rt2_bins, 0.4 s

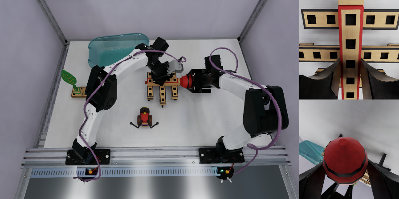R 364 -188 85, 49 23 -84, -86 1 -50, 68. L 365 -45 88, 1 -50 -86, -100 -1 -1, 31. Camera -165 17 872, 48 0 -88, -1 -100 -1

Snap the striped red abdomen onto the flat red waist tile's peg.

0 130 122 125 123 129 123 0 131 134 131 129 127 133 103
